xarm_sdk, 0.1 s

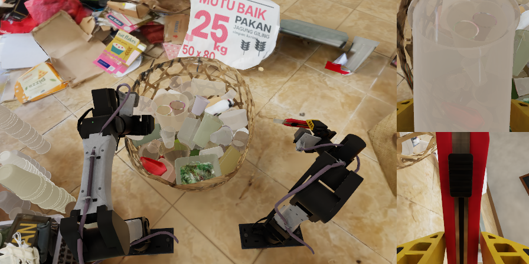R 334 -383 356, 96 26 -15, 24 -38 89, 30. L 335 211 431, 61 -22 -76, -19 -97 13, 77. Camera -144 14 1089, 54 -1 -84, -5 -100 -3
right.set_servo_cartesian([334.3, -382.7, 355.5, 99.5, -25.1, 100.9])
right.set_gripper_position(268)
left.set_servo_cartesian([335.4, 211.5, 431.2, 170.4, -39.4, -4.8])
left.set_gripper_position(693)

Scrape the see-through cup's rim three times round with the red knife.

right.set_servo_cartesian([354.7, -358.1, 384.1, 92.5, -22.7, 113.7])
right.set_gripper_position(237)
left.set_servo_cartesian([323.0, 146.7, 466.9, 169.6, -39.7, -15.3])
left.set_gripper_position(667)
